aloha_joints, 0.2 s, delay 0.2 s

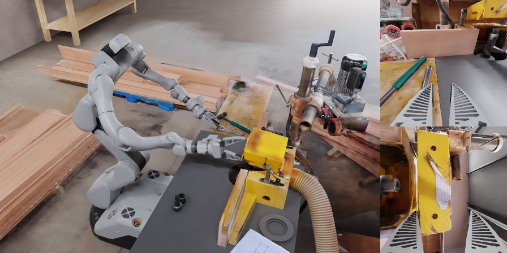R joints -9 -38 -79 -92 -18 -49 -37, 749 -119 243, 98 9 16, -16 -2 99, 115. L joints 90 41 -9 -128 -42 24 11, 489 292 69, 86 -13 -50, -15 -99 0, 41. Camera 955 -1459 1288, -29 77 -56, 94 35 0
[1.577, 0.719, -0.153, -2.242, -0.732, 0.427, 0.187, 0.34, -0.164, -0.656, -1.381, -1.611, -0.320, -0.850, -0.646, 0.96]

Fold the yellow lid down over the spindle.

[1.577, 0.719, -0.153, -2.242, -0.732, 0.427, 0.187, 0.35, -0.174, -0.635, -1.391, -1.568, -0.309, -0.834, -0.631, 0.96]
